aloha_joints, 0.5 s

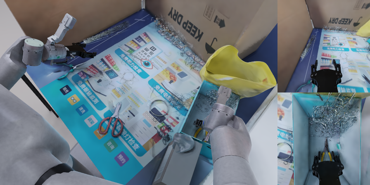R joints 66 68 -91 -88 103 45 -20, 451 -401 35, 33 2 -95, 8 -100 0, 51. L joints 6 22 2 -126 -32 60 12, 464 204 142, 81 -16 -56, -19 -98 0, 70. Camera 46 -336 806, 44 28 -85, 54 -84 0
[0.113, 0.382, 0.040, -2.195, -0.564, 1.046, 0.216, 1.00, 1.160, 1.188, -1.591, -1.539, 1.797, 0.778, -0.343, 0.72]

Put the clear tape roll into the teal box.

[0.113, 0.382, 0.040, -2.195, -0.564, 1.046, 0.216, 1.00, 1.334, 1.270, -1.505, -1.708, 1.827, 1.044, -0.347, 0.66]
